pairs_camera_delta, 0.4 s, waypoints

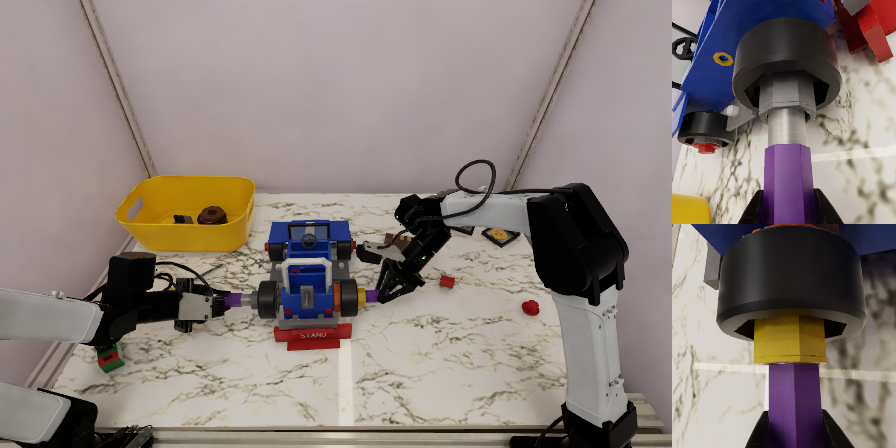R 99 152 725, -62 76 20, -7 -31 95, 26. L -239 163 706, 74 7 67, 2 99 -12, 29. Camera 647, 1 -76 -65

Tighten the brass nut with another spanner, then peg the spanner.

R: position x=+8 y=+2 z=-2 rotation rx=-1.6 ry=+1.0 rz=-0.2 grip=-26 | L: position x=-21 y=+3 z=-3 rotation rx=+0.3 ry=-0.3 rz=-0.6 grip=-29
